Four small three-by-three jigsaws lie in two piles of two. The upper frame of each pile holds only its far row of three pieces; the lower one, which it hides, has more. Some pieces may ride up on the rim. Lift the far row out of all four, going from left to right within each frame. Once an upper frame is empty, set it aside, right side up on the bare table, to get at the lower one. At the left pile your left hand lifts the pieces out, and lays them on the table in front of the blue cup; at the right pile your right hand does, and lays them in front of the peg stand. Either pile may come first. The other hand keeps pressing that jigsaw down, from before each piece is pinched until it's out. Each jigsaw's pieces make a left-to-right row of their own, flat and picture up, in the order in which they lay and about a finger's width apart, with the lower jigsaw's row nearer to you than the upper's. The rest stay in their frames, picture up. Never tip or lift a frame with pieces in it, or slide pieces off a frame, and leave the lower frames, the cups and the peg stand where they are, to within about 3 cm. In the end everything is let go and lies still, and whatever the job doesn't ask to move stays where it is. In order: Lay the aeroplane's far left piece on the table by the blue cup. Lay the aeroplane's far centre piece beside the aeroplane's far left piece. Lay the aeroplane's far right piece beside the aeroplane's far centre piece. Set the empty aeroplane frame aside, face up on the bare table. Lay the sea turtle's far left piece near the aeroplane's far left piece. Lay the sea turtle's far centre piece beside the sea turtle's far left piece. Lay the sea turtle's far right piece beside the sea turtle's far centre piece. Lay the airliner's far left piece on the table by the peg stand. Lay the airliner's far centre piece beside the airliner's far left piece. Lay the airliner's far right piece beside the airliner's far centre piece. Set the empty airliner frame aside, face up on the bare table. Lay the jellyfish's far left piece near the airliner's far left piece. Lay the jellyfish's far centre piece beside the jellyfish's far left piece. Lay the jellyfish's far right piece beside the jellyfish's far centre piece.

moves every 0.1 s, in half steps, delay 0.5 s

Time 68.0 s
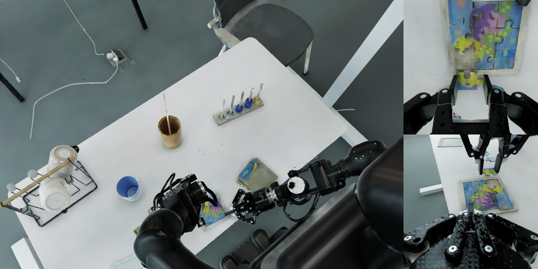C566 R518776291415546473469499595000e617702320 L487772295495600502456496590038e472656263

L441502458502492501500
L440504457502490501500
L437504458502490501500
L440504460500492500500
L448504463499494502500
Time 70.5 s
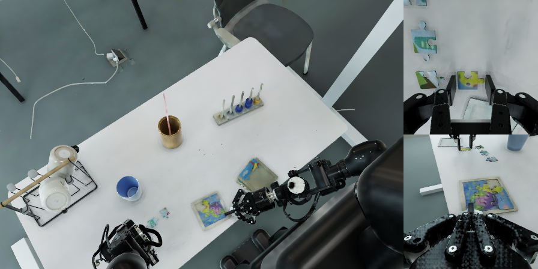C566 R518776291415546473469499595000e617702320 L449777267494600501438496579044e460654243

L550476540502506501493
L558482549503506500500
L562488547501506498500
L560490547500506500500
L561494546500506500500
L562496547501508498500
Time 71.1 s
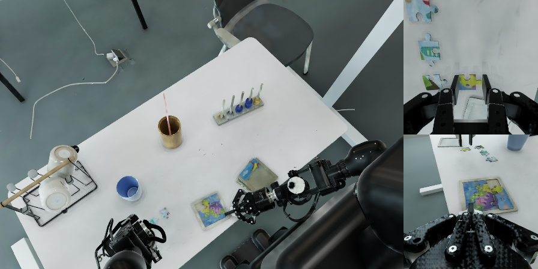C566 R518776291415546473469499595000e617702320 L453772270494600500440496580035e460650244

L564496545501508498500
L564498545500506500500
L564500545500506500500
L562502547501508498500
L560502547502506501500
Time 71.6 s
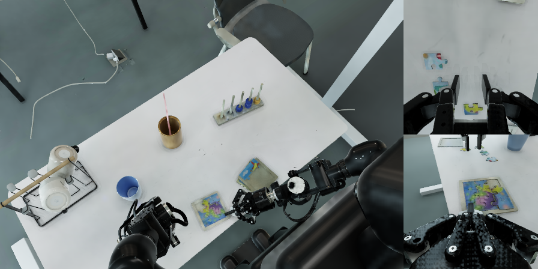C566 R518776291415546473469499595000e617702320 L467769281494600501444496582035e464649252

L561504546502506501500e542506547
L562508544501508498500e547508548
L553508542500508500500
L538506529
L532508521
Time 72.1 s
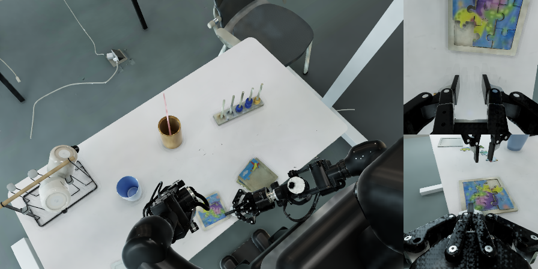C566 R518776291415546473469499595000e617702320 L483769292494600501447496585035e470652261

L527512518500504500500
L528512516
L522508511
L516510509
L511512508500502500500
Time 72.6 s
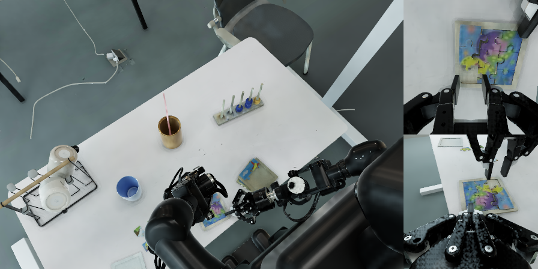C566 R518776291415546473469499595000e617702320 L495770302494600502451496587035e479654269

L511512506
L508510503500504500500
L504510501
L500510500
L501508498
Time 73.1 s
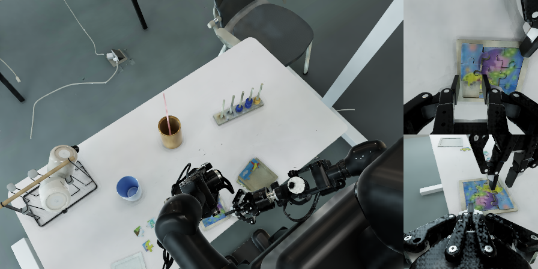C566 R518776291415546473469499595000e617702320 L499773305494600502452496588035e483657272

L501506498
L500506500
L499504502
hold
hold
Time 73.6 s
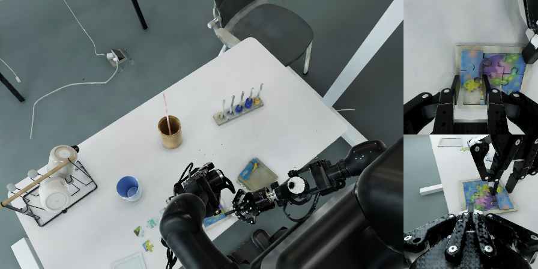C566 R518776291415546473469499595000e617702320 L501775305494600502453496588035e484659273

hold
hold
L501502498500500500490
L501502498500500500490
L501502498500500500493
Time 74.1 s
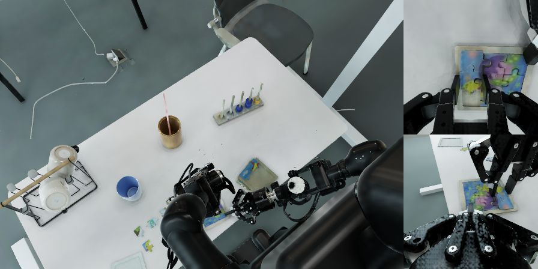C566 R518776291415546473469499595000e617702320 L501776305494600502453496588035e485660273

L502502497
L502502497
L502502497
L502502497498500499507
L502502497
L504502495
L504502495
L502502497
L501498498
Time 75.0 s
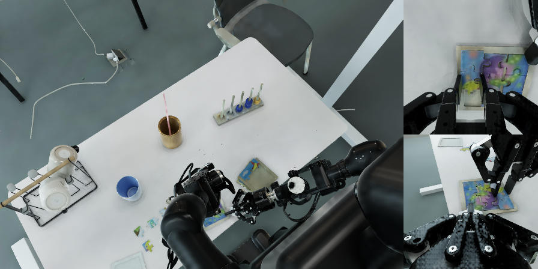C566 R518776291415546473469499595000e617702320 L500776306494600502454495588028e485660273

L500496500
L500486500
L497478500
L477478488502496501500
L455484474502494501500
L440490463500492500500
L436494462500492500500
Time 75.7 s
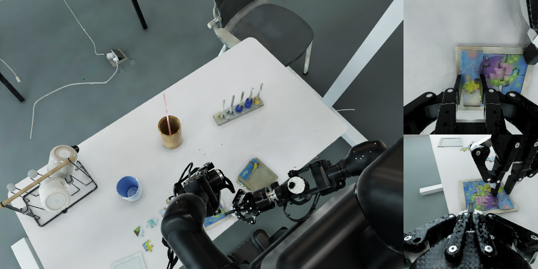C566 R518776291415546473469499595000e617702320 L501775306495600502454496589028e484660272

L434496461499492502500
L434498461500492503500
L437500460502492501500
L437500458500492500500
L435502456500492500500
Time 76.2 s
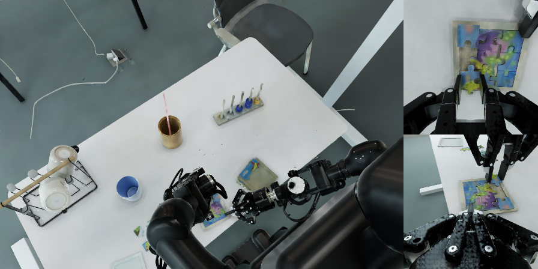C566 R518776291415546473469499595000e617702320 L493772300495600502451496587028e478655268

L437502458500492500500
L444504458500492500500
L449506464500492500500
L458506473500494500500
L466504479
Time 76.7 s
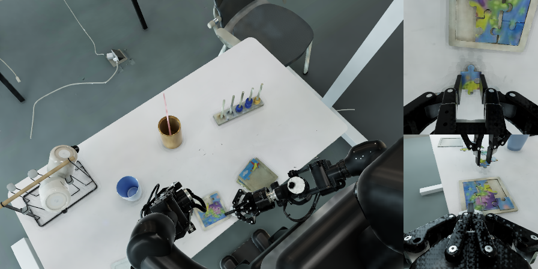C566 R518776291415546473469499595000e617702320 L477772290494600502446495584028e470652261

L473504482500496500500
L478506483499494502500
L481504486
L486504489
L486504492500496500500
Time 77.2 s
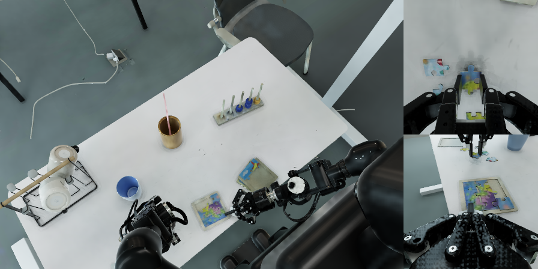C566 R518776291415546473469499595000e617702320 L465773282494600501443496582028e465652254

L488508493
L488508493500496500500
L492508491
L495504494500496500514
L497502498500498500507
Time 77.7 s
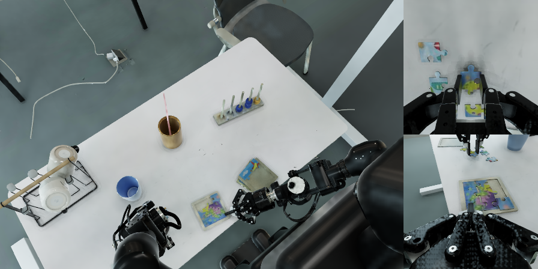C566 R518776291415546473469499595000e617702320 L461775279494600501441496580028e464653252

hold
hold
hold
hold
L500490500
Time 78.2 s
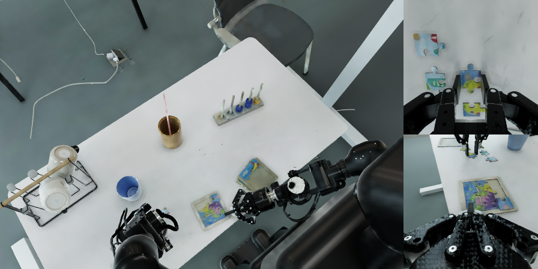C566 R518776291415546473469499595000e617702320 L459776277494600501439496579034e464654251

L500480500500504500500
L514472511500506500510
L529470522500504500510
L546476532503504500507
L554482538502506501500
L560488537500506500500
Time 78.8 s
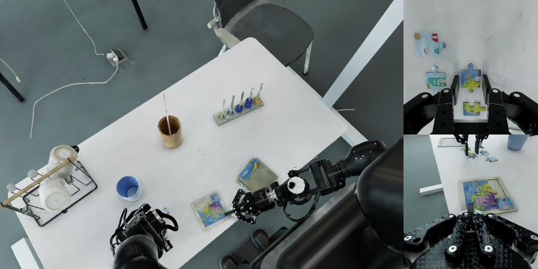C566 R518776291415546473469499595000e617702320 L459775277494600501439496579035e464653251

L560492540501508498500
L560496537501508498500
L560496537500506500500
L561496536500506500500
L562498537500506500500
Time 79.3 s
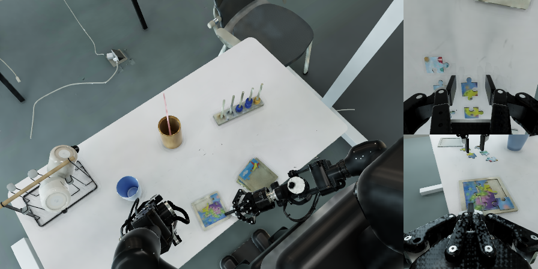C566 R518776291415546473469499595000e617702320 L468770283494600501442496581045e465649255

L561500536500506500500
L560502537500508500500
L557504538500508500500e543506540
L560506537500506500500e546508539
L557508538502506501500
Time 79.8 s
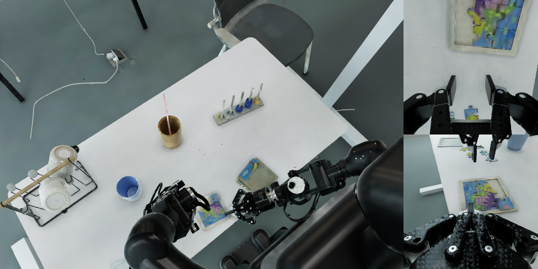C566 R518776291415546473469499595000e617702320 L483769292494600501446496584045e471650262

L553508532503506500500
L537508520
L529510514500504500500
L525512514
L526510512
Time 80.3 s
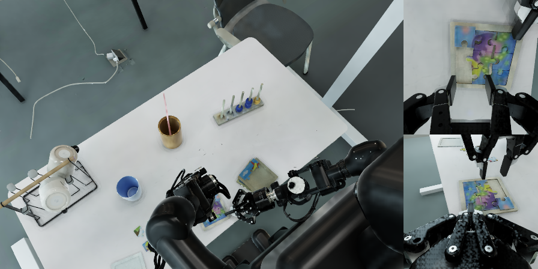C566 R518776291415546473469499595000e617702320 L497770301494600501450496587045e480653270

L517506508500502500500
L512508504498504499500
L509512504
L509514504500504500500
L507510500
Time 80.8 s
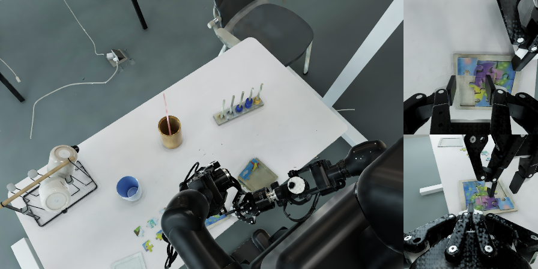C566 R518776291415546473469499595000e617702320 L505772306494600502453495588045e486657274

L503508500
L500508500
L501508498
L503506500
L503504500
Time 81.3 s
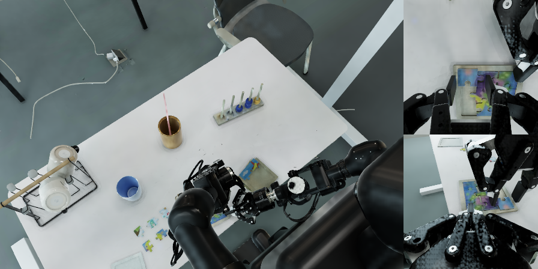C566 R518776291415546473469499595000e617702320 L508775307495600502455496589045e489659275

hold
hold
hold
hold
hold
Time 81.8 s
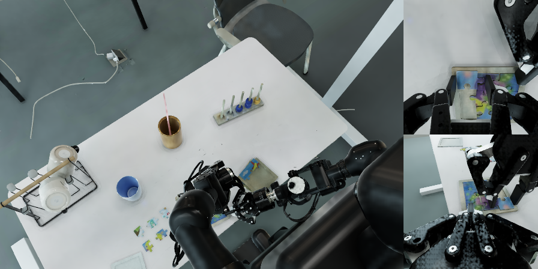C566 R518776291415546473469499595000e617702320 L508776307495600502456496589045e489661275

L501500498500500500490
L501500498500500500490
L501500498500500500493
hold
hold
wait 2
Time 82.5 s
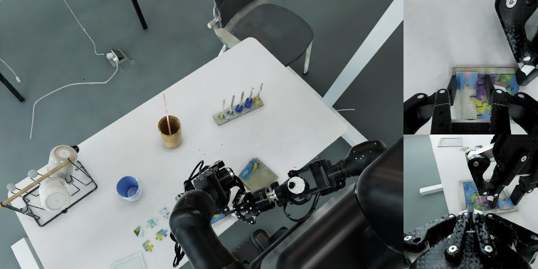C566 R518776291415546473469499595000e617702320 L508776308494600502455495589041e489661275

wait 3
L500498500
L499496502
L499486502
L498476503
L474478488500496500500
L451484476502492501500
R500492500507492488500 L435490466500490503500
R503484500515486476500 L432494464500492500500
R513466512518484473514 L430498463500492500500
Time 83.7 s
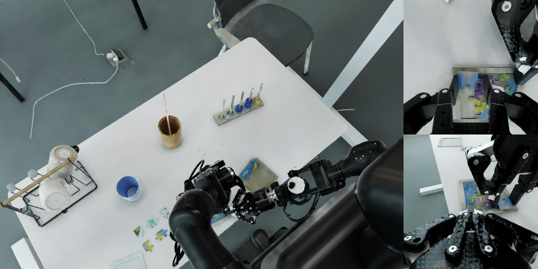C566 R518776291415546473469499595000e617702320 L508775307495600502456496590038e488660275

R518450523517486478514 L429498462500490500500
R527454538516486479511 L433500462500490500500
R536466545517484478500 L433502460499490502500
R540474550517484478500 L436506459499490502500
R540478547517484478500 L434508461502490501500
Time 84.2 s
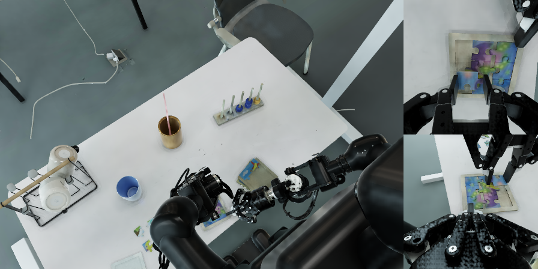C566 R520775292424559471463497593001e616699325 L497772300495600502451496587038e480655270

R543484550518486476500 L440510463500490500500
R541486548517486478500 L446510465500490500500
R542490547517484478500e473442540 L460514477500492500500
R541492548518484476500e466438539 L470516483499490502500
R536492549517484478500 L486510492500494500508
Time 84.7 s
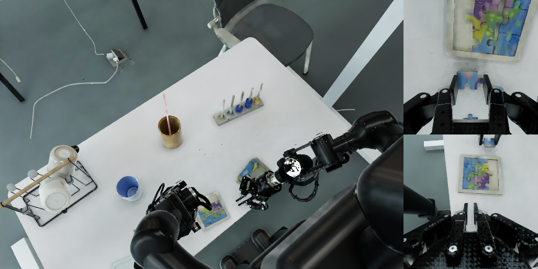C566 R531769302445579473450495586013e617688338 L481773291494600501445496583038e471654262

R528494539513486482500 L494504495500498500508
R522498531511490486500 L494500501502500501506
R516500525510490487500e466466512 L496500499
R511502518508490489500
R504500515508492493500
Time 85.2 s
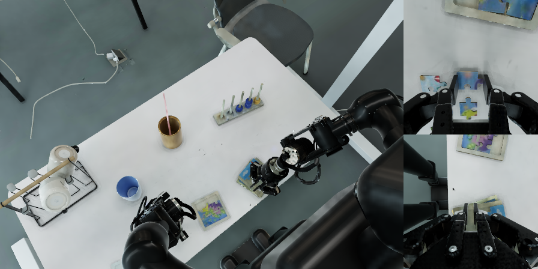C566 R545767315470593480438496578013e612676347 L471776285494600501439496579039e468655257

R503500510505494494500
R502500507505494494500e466474502
R499502504506492492500e451472498
R496504505510488490500
R496504505510488487500
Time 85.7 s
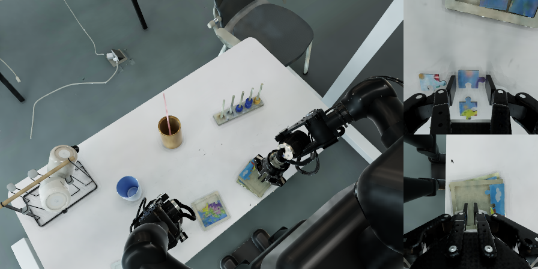C566 R552768323485598487431499573013e605668350 L471777285494600501438495579045e467655257

R496504499507490490500
R491500498504494498500
R491498496
R494498495
R495498494
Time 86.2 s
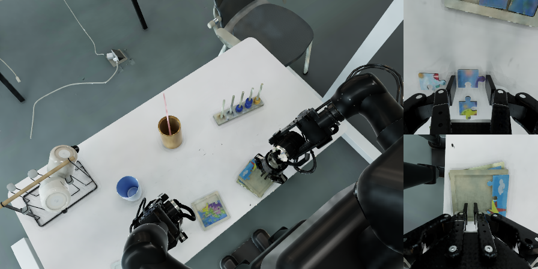C566 R556769326496600493428502569013e596662350 L471777284494600501438495579045e467655257

R495500494
R496500495
R498500496
hold
hold
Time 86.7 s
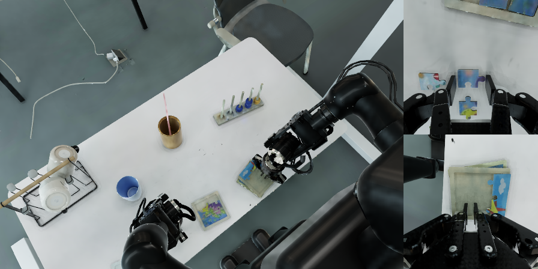C566 R555770327499600496426502567013e590660348 L471777284494600501438495579045e467655257

R496498499497486500500 L502490501506496495500
R494498498497474500500 L500480503511494488500
R489496504498470499500 L512464507515492486460
R489496502498470499500e460468487 L525454514515492486460
R485496504499470502500e459468484 L544460521515492486467
R483494502499470502500 L554468528515492486487
R483496502498470499500 L567478528516492485500
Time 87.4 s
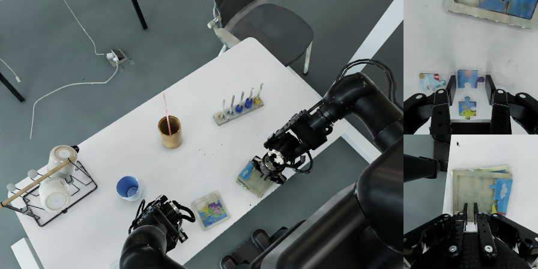C566 R555770326499600494421503562013e589659348 L471776284497600504438495578045e466654255

R483498502497470500500 L567484528516492485500
R480498503499470502500 L569490522514492485500
R483498502498470499500 L568494523514492485500
R480498500497470500500 L569496524514492485500
R479500502499470502500 L572498524514494485500
